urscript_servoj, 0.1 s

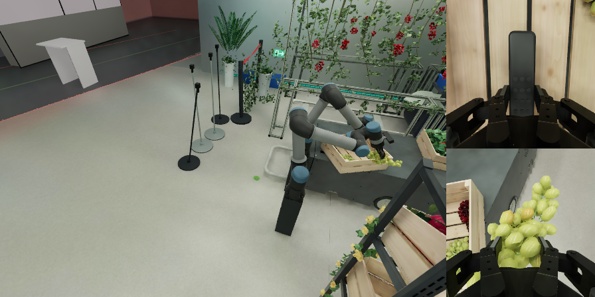R joints -172 -102 114 -135 -80 -7, 480 -7 360, 50 24 -83, 33 -94 -8, 47. L joints -164 -72 115 -132 -96 77, 469 495 66, 2 -11 -99, -88 -47 3, 34. Camera -110 -1486 1349, -28 72 -63, 93 37 0
servoj([-3.0063, -1.7815, 1.9941, -2.3481, -1.3954, -0.1213]) # right
rq_move(114) # right
servoj([-2.8668, -1.2505, 2.0009, -2.3120, -1.6759, 1.3506]) # left
rq_move(154) # left

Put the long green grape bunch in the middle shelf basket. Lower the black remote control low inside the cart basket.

servoj([-3.0948, -1.8209, 2.0029, -2.3620, -1.5063, 0.0115]) # right
rq_move(229) # right
servoj([-2.8697, -1.2126, 2.0163, -2.3566, -1.6774, 1.3494]) # left
rq_move(254) # left
